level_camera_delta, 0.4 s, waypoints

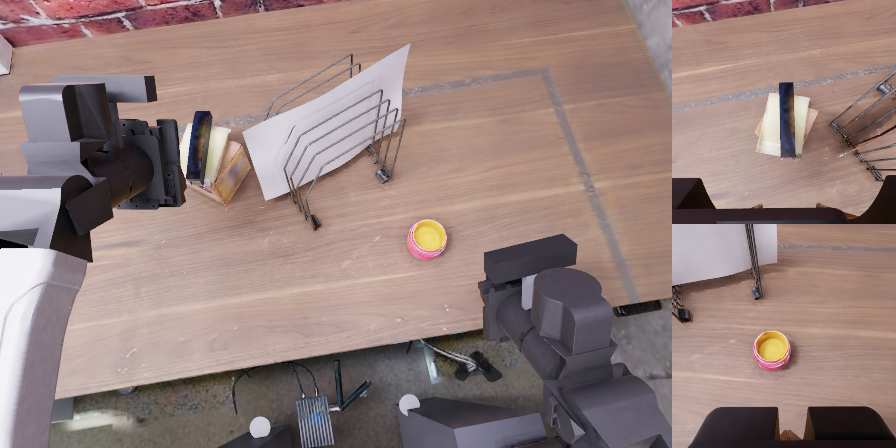R 200 633 116, -17 69 71, 97 0 23, 0. L -237 541 247, 1 77 63, 100 0 -2, 46. Camera 773, -2 94 33, 100 2 0

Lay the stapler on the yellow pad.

done
